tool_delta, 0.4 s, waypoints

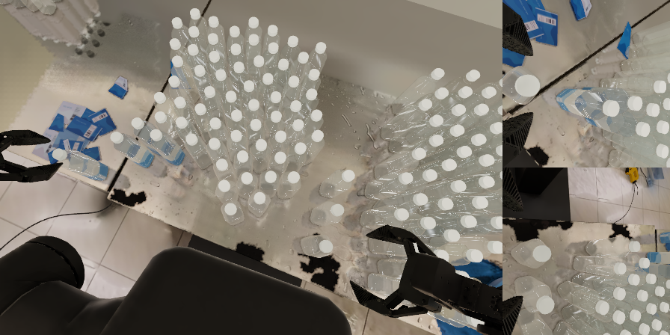R 209 605 -30, -56 79 26, 42 0 91, 95. L -484 661 212, 50 79 35, 57 1 -82, 70. Camera 864, 0 97 26, 100 0 0

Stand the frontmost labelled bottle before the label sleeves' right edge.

R500500500499500501499 L499501488500500500524
